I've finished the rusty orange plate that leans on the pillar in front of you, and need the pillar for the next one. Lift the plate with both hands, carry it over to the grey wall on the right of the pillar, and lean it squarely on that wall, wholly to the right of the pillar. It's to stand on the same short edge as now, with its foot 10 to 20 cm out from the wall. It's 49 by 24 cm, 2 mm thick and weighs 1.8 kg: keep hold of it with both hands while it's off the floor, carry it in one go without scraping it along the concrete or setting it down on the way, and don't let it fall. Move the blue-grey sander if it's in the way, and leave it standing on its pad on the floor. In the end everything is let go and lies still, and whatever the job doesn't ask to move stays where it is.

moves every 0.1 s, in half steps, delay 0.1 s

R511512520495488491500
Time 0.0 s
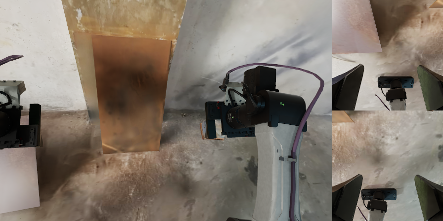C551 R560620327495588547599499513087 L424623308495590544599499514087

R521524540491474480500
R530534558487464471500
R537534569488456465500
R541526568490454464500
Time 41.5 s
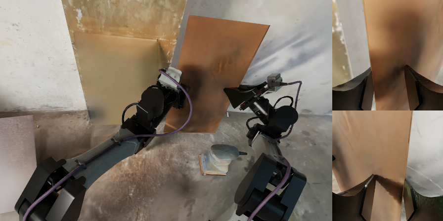C551 R577612374438479575576509565043 L534612371552482584584492447045

R544526560483498526490 L614426500520500489490
R536528561483496526490 L608426498520500489490
R523538569481494525490 L595440504516500489490
R508546568479494525490 L578448506514500490490
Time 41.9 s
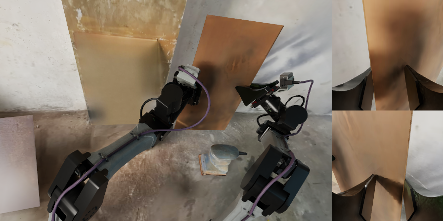C551 R590613380439479577577510564043 L547613378552483584584492446046

R496548570477492524490 L568450506514500490490
R489548565478492523490 L560452502514500488490
R481540553478492523490 L552446491514500488490
R471540548478492521490 L545446488514500488490
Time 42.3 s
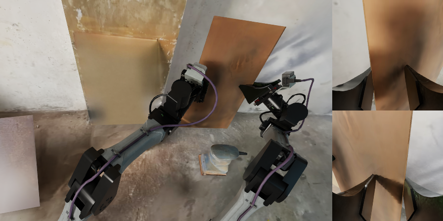C551 R595616385439479577576511564043 L552616383552485584584492447046

R465542547476492520490 L539448486512500488490
R463542546477492518490 L537450488512500488490
R461544548477492518490 L535452488513500486490
R459548548477492518490 L532456489512500488490
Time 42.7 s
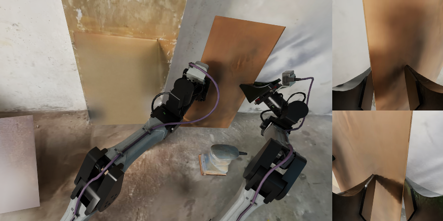C551 R597617388439480577577512563043 L553617385552486584584492447046

R457548549477490518490 L530456491514500488490
R455548551478490519490 L528456493514500488490
R453544547478490519490 L526450488514500488490
R452542542478492519490 L525446486514500488490
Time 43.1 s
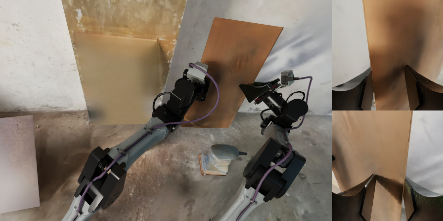C551 R597619390439482577576513563043 L554619387552487585584490447046

R453538538478492519490 L525442482516500489490
R453534536480492519490 L526440480516500489490
R451532536482492519490 L524438478518500489490
R451530536482492519490 L524438478518500489490
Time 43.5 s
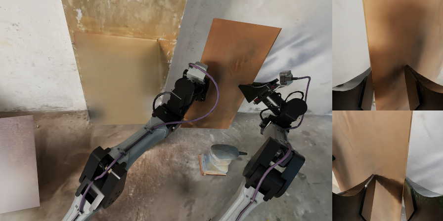C551 R597620390439483577576513563043 L554620387552488585584490447046

R451530534482492519490 L524436480518500489490
R451530536482492519490 L524436478518500489490
R451530536482492519490 L524438478518500489490
R455556547480484523490 L528460480516494493490
R457584558475478526490 L531482483511486494490
R457604558475480526490 L533502487511488494490
R462616546474486524490 L535516488511494494490
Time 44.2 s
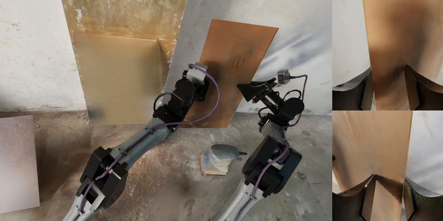C551 R596623393436483574573515567043 L554623388548490587587490451046

R461602536474490520490 L533504485512500492490
R458582533478492519490 L531488483516502489490
R463572538477496518490 L525494494512500492490
R466574543472498520490 L522506504507500495490
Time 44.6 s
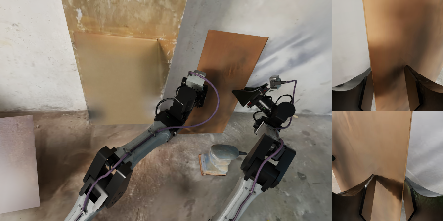C551 R597633395434485573571519568043 L554632389545495589588489455046

R466572545472498520490 L519506505505498497490
R467572547470500521490 L515512509502498500490
R467566549468502521490 L510512512500496502490
R467566549468502523490 L508516514497496504490
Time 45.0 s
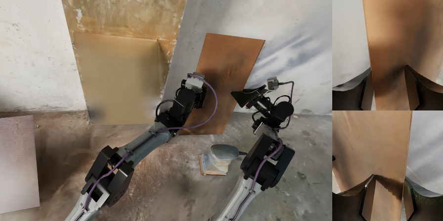C551 R597637396433487573571520568043 L554636390545496589588488455046

R469570547468502523490 L506524513497494506490
R470568544468502523490 L507524509497494506490
R470570544468504523490 L505528509497494508490
R472572544467504525490 L503534509496494510490
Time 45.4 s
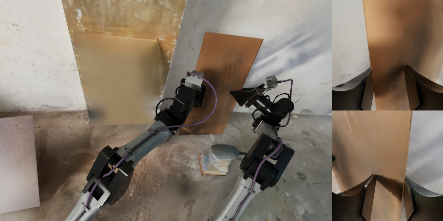C551 R597637398433489574571521567043 L554636392545498589589486456046

R474574542467504525490 L503538509496494510490
R476578543467506525490 L500542510494492511490
R478580543467506527490 L500548510494492513490
R480582543467506527490 L500550510492492513490
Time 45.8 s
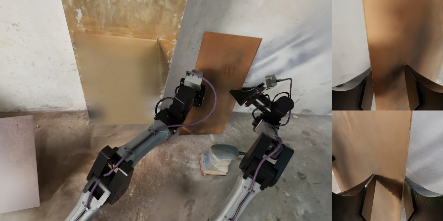C551 R596637398433490573571522567043 L554636392544498590589486456046

R479580541467506527490 L498550510494492513490
R479580541467506525490 L498550510494492513490
R479580541467506525490 L499550508494492513490
R479580539467506525490 L499550508494492513490
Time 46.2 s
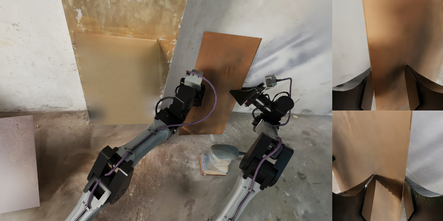C551 R596637399433490573570522567043 L554636392544499590589486456046

R479580539467508525490 L499550508494492513490
R479580539467508525490 L499550508494492513490
R479580539467508525490 L499550508494492513490
R479580539467508525490 L499550508494492513490
R483580540467508525529 L497550508494492513520
R485580540467508525529 L493550507494492513520
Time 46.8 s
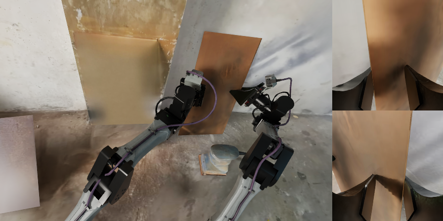C551 R596637399433490573570522567043 L554636392544499590589486456046

R501578518469512525526 L482548485494494513519
R520608477459510527500 L476546463494498511500
R538622448452514532500 L471524442494500509500
R534638459447510533500 L480466454
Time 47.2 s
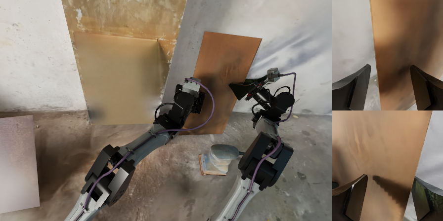C551 R595628400437484576575512565070 L551648389542507591591488459065

R526642476447504533500 L490432476513500496500
R512644492447496533500 L495432493513500494500
R502658500443494537500 L494462499508498499500
R502664502441494538500 L494482499
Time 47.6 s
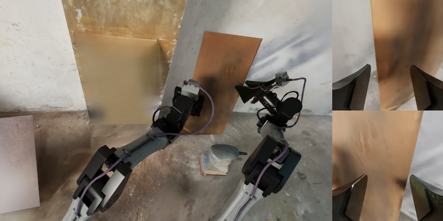C551 R599624395441482579579509561071 L550643385542504591590487459065

R499664504441494538500 L494488499
R499666504441494538500 L494486497
R499666504441494538500 L496486497
R501666504439494538500 L496488497
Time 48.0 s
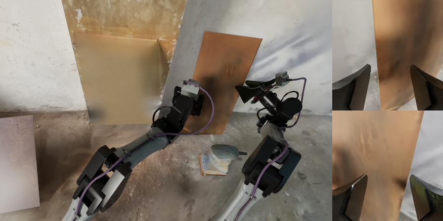C551 R599624395441482579579508561071 L550643385541503591591487459065

R501666504438494540500 L496488497
R499666504438494540500 L496488497
R499666504438494540500 L496486497
R499666504438494540500 L496488497
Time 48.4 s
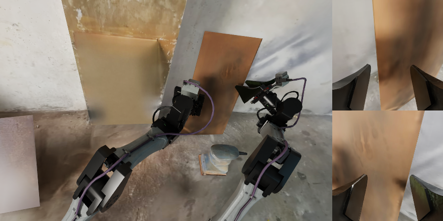C551 R599624395441482579579508561071 L550643385541503591591487459065

R500500500500500500500 L500500500500500500500
hold
R502512502495500503500
R508566512473498518500
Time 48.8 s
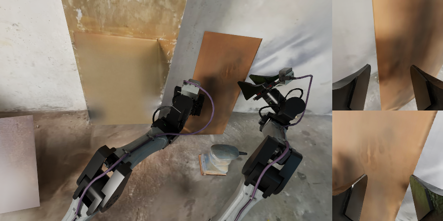C551 R598612392440475576579490560071 L550642385541503591591488459065

R519626530454498529500
R527658541443498537500
R527662543441498538500
R529662544441498538500
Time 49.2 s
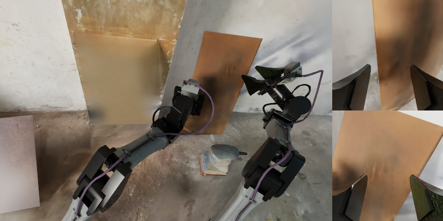C551 R596604390438472573579478558071 L550642385541503591591488459065

R529664544441498538500
R529664542440498540500
R529664544440498540500
R529664544438498540500
R529666544438498540500
R531666544438498540500
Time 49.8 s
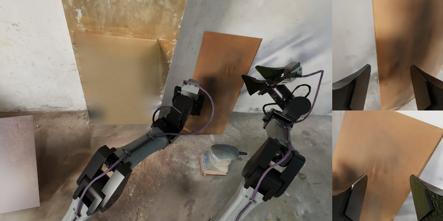C551 R596603390438471573578477558071 L550642385541503591591488459065

R531666544436498542500
R529666544438498542500
R529666544438498542500
R529666544438498542500
R529666544436498542500
R500500500500500500500 L500500500
R500500500
R504508503
R513540519479500515500
R524578537463500524500
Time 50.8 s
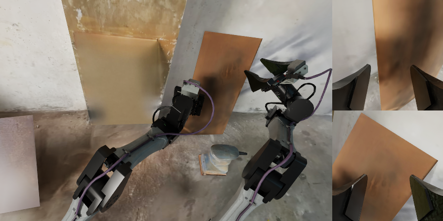C551 R592591384434466567574456551071 L550642385541503591591488459065

R532600548454500531500
R536604551452500532500
R536604551452500532500
R536604551452500532500 L490498478
R535604553452500532500 L482496454
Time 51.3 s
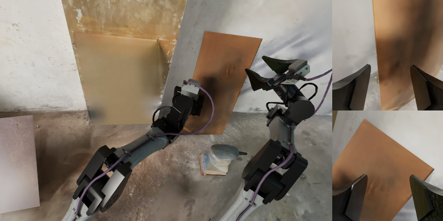C551 R591590383434465566574454550071 L550643385541503591591488460065

R535604553452500532500 L474488430
R533604553452500532500 L473456420509500493500
R536604551452500532500 L483438444514498488500
R536604551452500532500 L484432453517498487500
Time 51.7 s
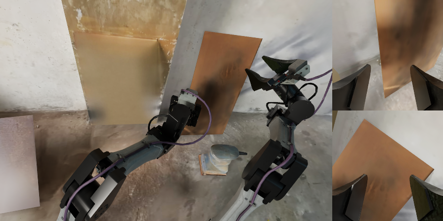C551 R591590383434465566574454550071 L546647374542511590591490459065

R536604551451500534500 L483440458515496486500
R535604553449500534500 L479460456510496492500
R535606553449500534500 L487464469510498492500
R535606553449500534500 L492460476510498492500
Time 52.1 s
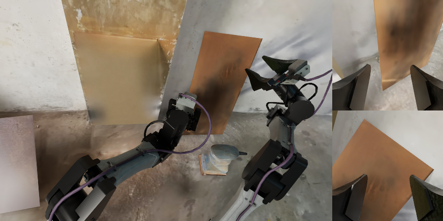C551 R591590383434465566574454549071 L544642366542508590591490459065

R535606553449500534500 L492464478510498492500
R535606553449500534500 L490470478507496493500
R536606551449500534500 L492468478507498493500
R536606551449500534500 L493468481508498491500
